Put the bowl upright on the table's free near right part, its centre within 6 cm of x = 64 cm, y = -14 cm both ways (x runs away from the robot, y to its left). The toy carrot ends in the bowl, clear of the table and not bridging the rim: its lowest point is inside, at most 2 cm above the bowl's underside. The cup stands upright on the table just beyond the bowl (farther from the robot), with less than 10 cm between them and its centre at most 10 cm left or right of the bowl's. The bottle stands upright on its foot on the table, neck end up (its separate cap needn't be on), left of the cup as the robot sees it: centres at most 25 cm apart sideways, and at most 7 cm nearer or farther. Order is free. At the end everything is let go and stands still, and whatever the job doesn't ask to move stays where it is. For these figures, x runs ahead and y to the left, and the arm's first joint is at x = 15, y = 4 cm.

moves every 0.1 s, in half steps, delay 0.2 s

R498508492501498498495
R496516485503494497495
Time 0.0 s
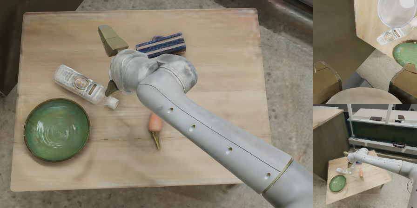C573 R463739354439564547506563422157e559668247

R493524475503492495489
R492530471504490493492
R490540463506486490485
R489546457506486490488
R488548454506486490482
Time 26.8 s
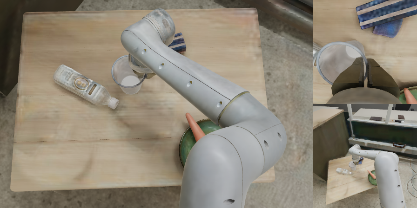C573 R489780359490600499600510502006e536674281

R497482505
R498496501
R498496499
R498496499
hold
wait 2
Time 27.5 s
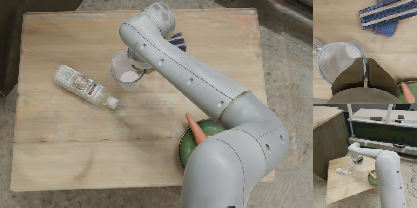C573 R489774359490600500599510502006e536671279

hold
R521494501500490500495
R539490500500478500495
R561488503500474500495
R571488504500470500495
R575490503500468500495
R575494501500468500495
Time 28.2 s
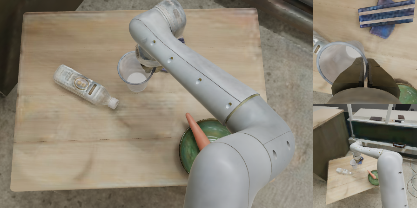C573 R496771359490600498597510521006e538671278

R575498501500468500495
R577500500500468500495
R577504500499468498495
R577508500499468498495
R575512501500468500495
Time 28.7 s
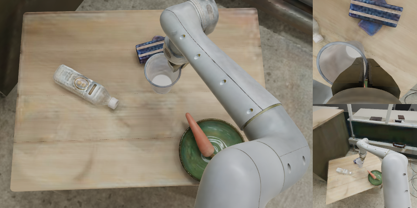C573 R514769360492600495585510552006e544673274

R575516501500468500495
R575520501500468500495e509510502
R575522501499468498495e505510505
R567526503499472498495
R550530501500478500495
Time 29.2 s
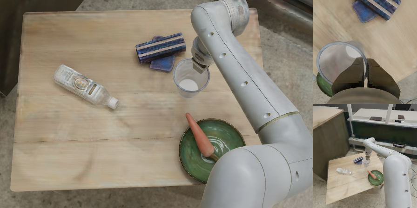C573 R533771360493600493563510577006e548676273

R537526498499486498495
R527526499499492498495
R517528502500494500495
R516528500500496500495e498506509
R515520500e496500507
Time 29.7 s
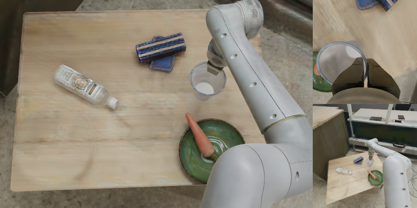C573 R542777360495600492549509587006e549679274

R508518500
R500518500
R499520498
R500520500
R502520499
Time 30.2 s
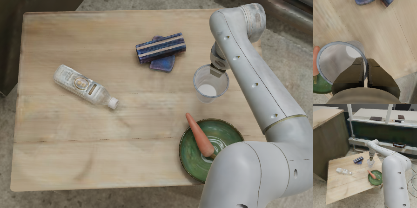C573 R544781360495600492548509587006e549680275

R502514499500498500540
R502508499500498500540
R502506499500500500529
R502506501500500500509
R502506501
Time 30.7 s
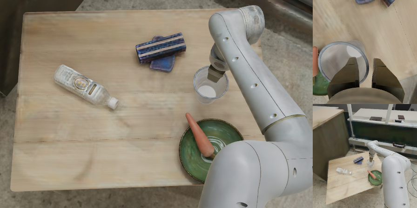C573 R544783360495600492547509588039e549681276

hold
hold
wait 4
R501480502
R501460504
R495440503
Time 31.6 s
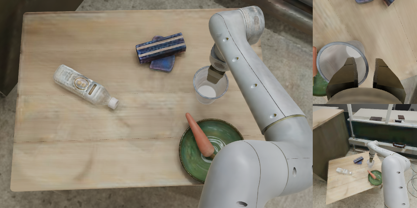C573 R544784360495600492547510588044e549681276

R485432504502500501500
R459450501505502505508
R437470496506502509508
R427490490507500511511
R431498489507500511507
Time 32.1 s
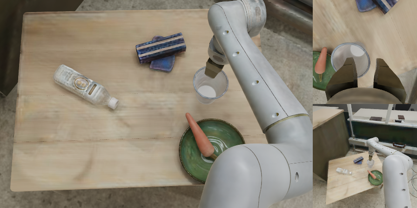C573 R539773361493600494548508587049e548676273

R432504487507500511510
R432506487508502508507
R432508487506502509509
R430506487507500511506
R432508487507500511510
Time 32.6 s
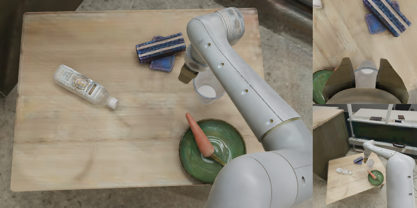C573 R521774359484599501548507587065e549672269

R434508486506500509507
R433508489508500508510
R430508487508500508507
R432508485506502509510
R432508487506502509507
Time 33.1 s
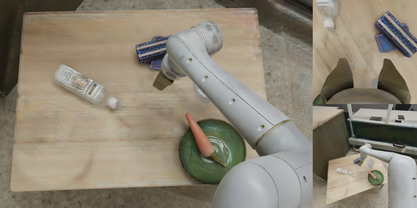C573 R503777357476597508549505587079e549671268

R432508487506500509509
R430508487507500511506
R429508488507500511510
R430508486506500509507
R430510486506500509510
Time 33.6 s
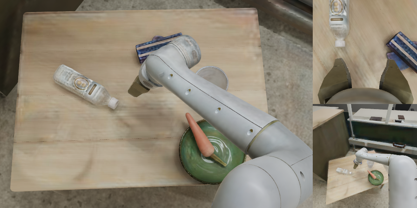C573 R486779354468593515550503587094e548671268

R426510487506498509507
R426510487506498509510
R430510486506500509507
R453508488503500505500
R462508489503498503506
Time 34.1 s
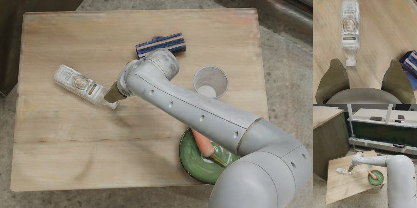C573 R469782352461589522551501586110e546671270

R461506492503500505506
R458506490
R467506492503498503500
R471504493503498503505
R479506491501500502505
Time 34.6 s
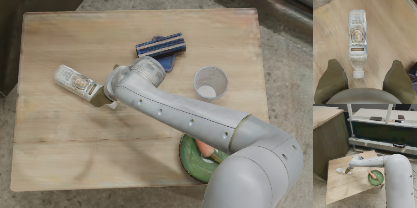C573 R459783351457587525551500586116e543672273

R480504493
R480504493501498502500
R480502495501498504500
R482504494
R486504493
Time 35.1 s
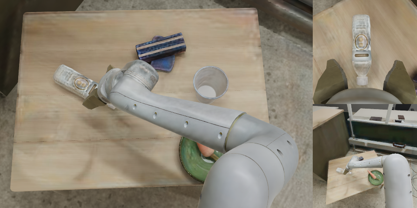C573 R455784350455585527551500586121e542672274

R490502494
R495500495
R495500497
R495500497
R497500497
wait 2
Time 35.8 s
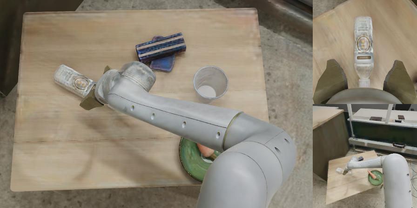C573 R453784350455585527551500586121e541673275

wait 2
R491516505
R482532511
R474546513
R473550515
R473550515
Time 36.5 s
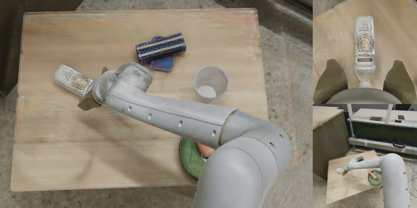C573 R450788351455585527551500586121e540675278

R475548515
R479542514
R482538511
R489522507502502499460
R497508503502502499460
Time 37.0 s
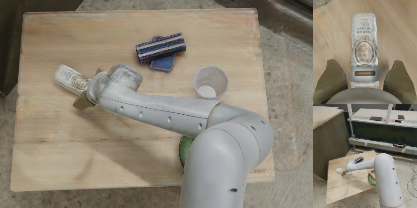C573 R444800354455585526551500586121e535683286

R500500500500500500460
R501500502500498500460
R501500502500500500460
R501500504500502500460
R500500500500500500460
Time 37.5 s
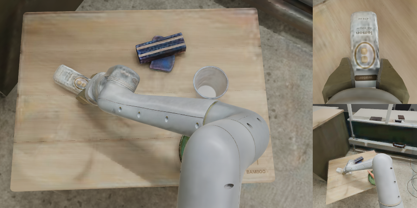C573 R443801355455585527551500586066e534684287

R500500500500498500460
R500478500
R502456501
R501430504
R503418503
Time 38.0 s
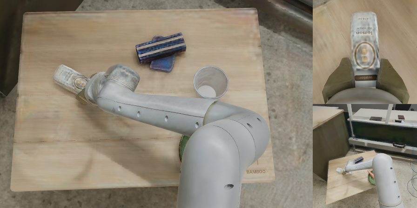C573 R443799354455585526551500586066e534683287

R503446503
R503478503
R504496501
R502498499
hold
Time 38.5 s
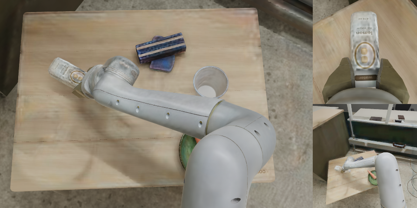C573 R443788355454585527551500586066e535677282

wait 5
R506494500492508502490
R512488499484516502490
R517480502478522504490
R517476502476524504490
R519476503474526505490
R521476503472526505490
R522478505472528505490
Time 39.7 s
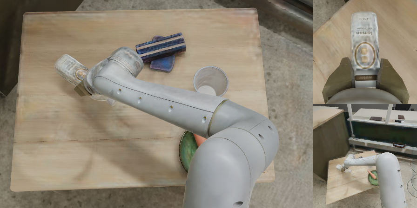C573 R447784354456588518564516575066e536676281

R522480505474528503490
R523482502474526503490
R523480502474526505490
R523480502472526505490
R525484502472526503490
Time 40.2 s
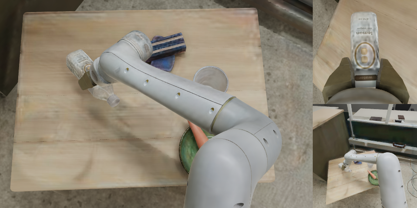C573 R452779353456590506579535551066e536676281

R523486502472526503490
R523486500472526503490
R523488502472528503490
R523490502474526505490
R525490500474526505490
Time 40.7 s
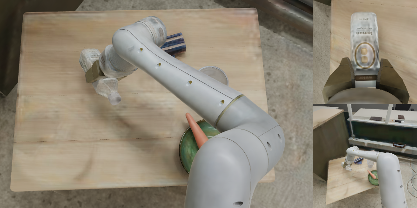C573 R458773353453588494586548519066e537677281

R527490499472526503490
R529490501472526503490
R527492501472528503490
R529494501472528503490
R532494502472526505490
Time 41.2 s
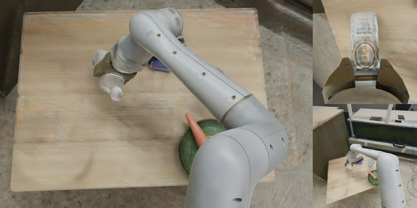C573 R464769352447583484585551485065e539679282

R532494502472526505490
R531496500472526503490
R529498501472526503490
R529498501472528503490
R531500500472528503490
